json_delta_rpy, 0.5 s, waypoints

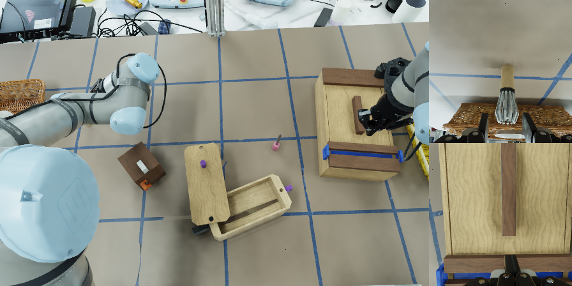R 495 -396 149, 0 0 -100, -13 -99 0, 2. L 639 415 94, 5 78 -63, -100 2 -5, 40. Camera 174 -3 817, 41 3 -91, -3 -100 -4

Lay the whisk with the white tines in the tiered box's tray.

{"right": {"position": {"x": 0.5, "y": -0.1, "z": 0.2}, "rotation": {"roll": 0.1, "pitch": 0.3, "yaw": 0.0}}, "left": {"position": {"x": -4.5, "y": -11.4, "z": -31.4}, "rotation": {"roll": 1.4, "pitch": 2.3, "yaw": -1.9}, "grip": 0.45}}
